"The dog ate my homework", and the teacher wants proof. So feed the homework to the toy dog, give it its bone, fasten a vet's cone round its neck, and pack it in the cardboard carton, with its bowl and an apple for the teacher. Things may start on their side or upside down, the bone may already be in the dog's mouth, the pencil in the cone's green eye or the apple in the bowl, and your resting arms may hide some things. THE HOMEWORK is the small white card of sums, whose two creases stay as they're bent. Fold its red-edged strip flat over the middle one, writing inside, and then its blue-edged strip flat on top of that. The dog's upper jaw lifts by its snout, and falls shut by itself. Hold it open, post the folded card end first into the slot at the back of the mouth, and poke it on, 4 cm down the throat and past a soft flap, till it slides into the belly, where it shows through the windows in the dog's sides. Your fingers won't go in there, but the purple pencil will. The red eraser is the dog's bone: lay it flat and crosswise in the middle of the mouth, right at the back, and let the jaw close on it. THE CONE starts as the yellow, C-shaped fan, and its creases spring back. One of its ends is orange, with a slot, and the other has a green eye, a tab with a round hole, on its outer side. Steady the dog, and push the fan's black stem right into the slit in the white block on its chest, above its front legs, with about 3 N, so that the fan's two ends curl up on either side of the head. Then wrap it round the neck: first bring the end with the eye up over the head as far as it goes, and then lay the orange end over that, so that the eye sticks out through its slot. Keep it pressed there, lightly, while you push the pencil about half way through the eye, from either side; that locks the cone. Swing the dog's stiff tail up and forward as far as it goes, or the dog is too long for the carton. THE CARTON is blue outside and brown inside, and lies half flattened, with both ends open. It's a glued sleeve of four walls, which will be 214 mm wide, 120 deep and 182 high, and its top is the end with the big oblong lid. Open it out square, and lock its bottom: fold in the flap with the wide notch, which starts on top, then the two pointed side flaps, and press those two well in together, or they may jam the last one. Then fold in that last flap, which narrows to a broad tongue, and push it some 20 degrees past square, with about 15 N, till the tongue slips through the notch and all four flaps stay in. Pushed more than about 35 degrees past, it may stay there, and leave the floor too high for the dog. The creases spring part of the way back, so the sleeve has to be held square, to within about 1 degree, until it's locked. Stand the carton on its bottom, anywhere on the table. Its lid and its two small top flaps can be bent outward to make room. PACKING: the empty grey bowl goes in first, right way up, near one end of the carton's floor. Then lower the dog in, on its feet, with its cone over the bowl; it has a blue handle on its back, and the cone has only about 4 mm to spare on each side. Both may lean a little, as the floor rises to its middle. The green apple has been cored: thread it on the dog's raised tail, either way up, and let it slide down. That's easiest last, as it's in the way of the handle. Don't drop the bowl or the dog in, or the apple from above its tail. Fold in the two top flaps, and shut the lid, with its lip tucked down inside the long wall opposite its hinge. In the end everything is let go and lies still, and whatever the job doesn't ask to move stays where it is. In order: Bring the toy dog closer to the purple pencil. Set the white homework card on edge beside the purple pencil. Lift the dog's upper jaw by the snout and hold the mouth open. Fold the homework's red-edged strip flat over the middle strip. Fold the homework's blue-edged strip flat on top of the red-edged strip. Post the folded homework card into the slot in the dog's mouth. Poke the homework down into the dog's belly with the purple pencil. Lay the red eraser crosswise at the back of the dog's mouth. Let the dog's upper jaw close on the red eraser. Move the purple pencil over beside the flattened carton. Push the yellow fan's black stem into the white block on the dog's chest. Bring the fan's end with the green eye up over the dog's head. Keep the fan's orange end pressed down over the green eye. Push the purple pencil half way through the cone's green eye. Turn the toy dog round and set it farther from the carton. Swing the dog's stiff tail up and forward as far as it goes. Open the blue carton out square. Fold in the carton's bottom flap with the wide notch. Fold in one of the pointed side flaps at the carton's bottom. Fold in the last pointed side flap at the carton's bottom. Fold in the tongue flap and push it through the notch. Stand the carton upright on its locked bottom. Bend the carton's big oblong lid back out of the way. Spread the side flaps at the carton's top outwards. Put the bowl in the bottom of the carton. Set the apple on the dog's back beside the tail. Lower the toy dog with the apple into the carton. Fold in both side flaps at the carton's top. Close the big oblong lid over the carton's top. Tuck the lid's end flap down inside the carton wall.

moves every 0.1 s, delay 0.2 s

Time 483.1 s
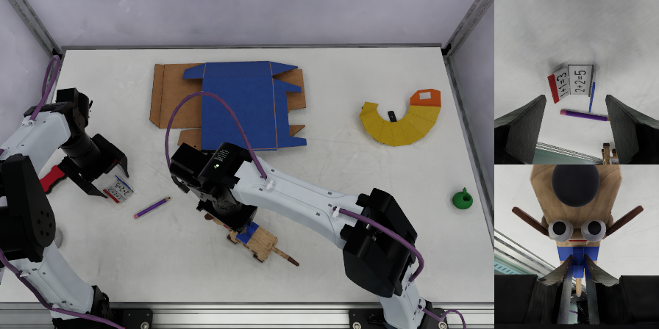C565 R496696306497600502557500582012 L417711337500600498565501576066

L501514495
L501516494
L501514493
L501512493
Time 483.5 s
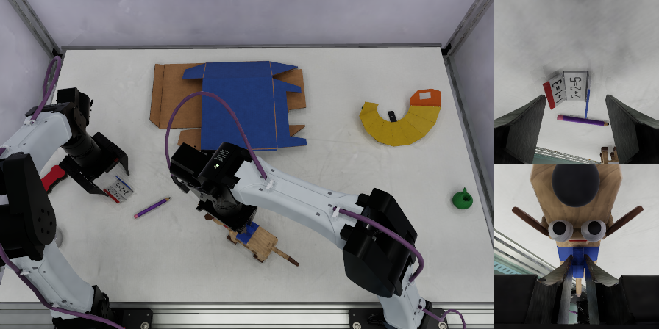C565 R496696306497600502557500582012 L417713339500600500565500576066

L501509494
L501508493
L501507493
L501507493
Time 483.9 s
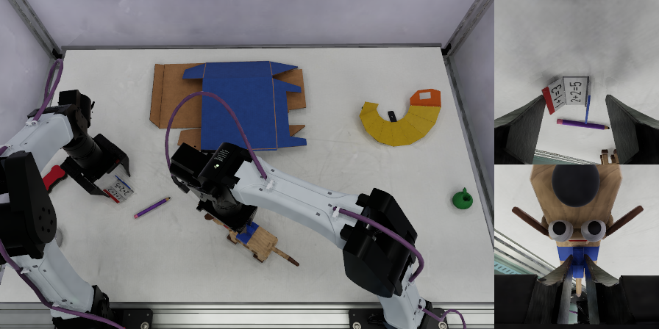C565 R496696306497600502557500582012 L417714339500600500565500576066

L501507492
L501507492
L501507492
L501507492
L501507492
L501506493
L500503497
hold
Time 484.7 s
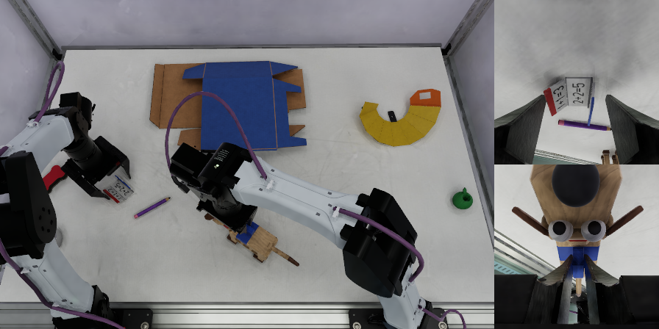C565 R496696306497600502557500582012 L417715337500600499565501576066

hold
hold
hold
hold
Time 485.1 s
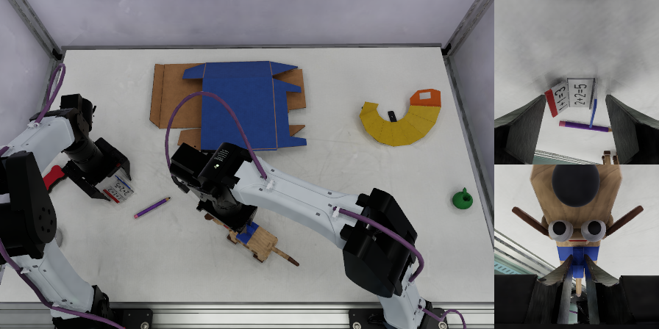C565 R496696306497600502557500582012 L417716337500600498565501576066

L500500500500500500463
L500500500500500500463
L500500500500500500473
hold
hold
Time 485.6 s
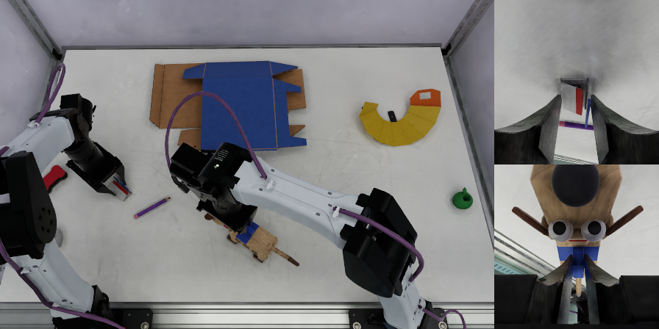C565 R496696306497600502557500582012 L417716337500600499565501576031

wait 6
R500488500500500500537 L500500499497500502506
R499474500500500500537 L500500499493500505506
R496465500500501501532 L500499499488500510505
R489457498500502505500 L499496502485499513500
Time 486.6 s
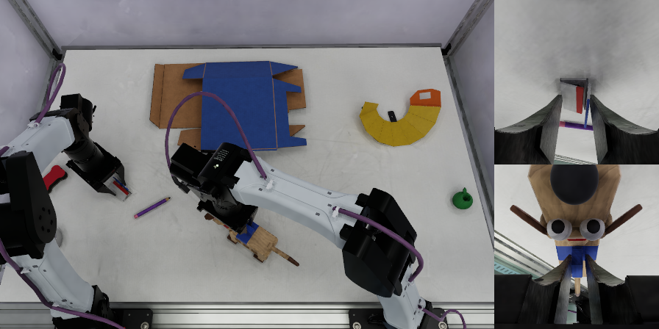C565 R497696306500600503556498583030 L417716337499600498565502576033

R482458501500502509500 L498495502484499515500
R477462504501502510500 L497495499483498515500
R468469509502502512500 L496496497486498513500
R466475511502502513500 L496497497489497510500
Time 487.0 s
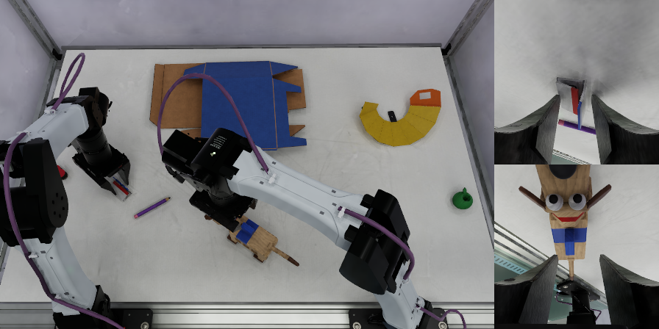C565 R495685309499600507556495583047 L418716338489598484565519574035

R467479510502501513500 L496498497492497508500
R476484504500501511500 L495498498495498506500
R478487503500501511500 L495499498495498505500
R478490503500501511500 L495499498496499505500
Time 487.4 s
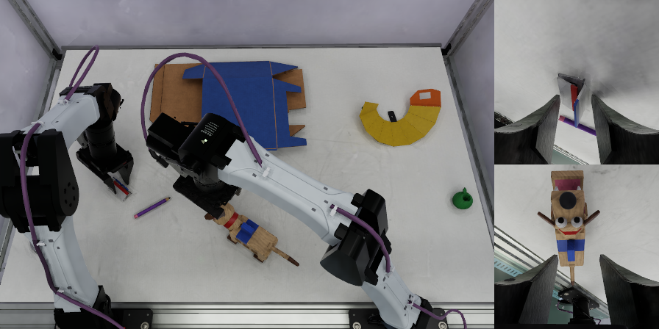C565 R487680314493599512556494583047 L418716338482595475562531572035

R476490504501501512500 L495499498495499505500
R475491505501502513500 L495499498496500505500
R476490504501502512500 L495499498496500505500
R476490505501502513500 L495499498496500505500
